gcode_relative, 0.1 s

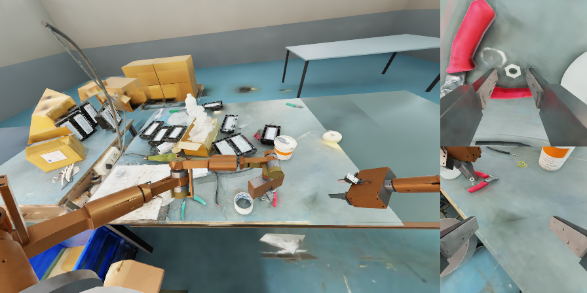R 654 -279 135, 31 56 -77, 87 -49 -1, 84. L 618 -6 18, 0 -1 -100, -66 75 -1, 33. Base. Head 19 43. Camera 206 15 705, 69 29 -66, 30 -95 -10

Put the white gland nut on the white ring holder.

T2 G91 G1 X-3.7 Y-1.7 Z-4.2 A0.1 B0.2 C-0.5 S32.2
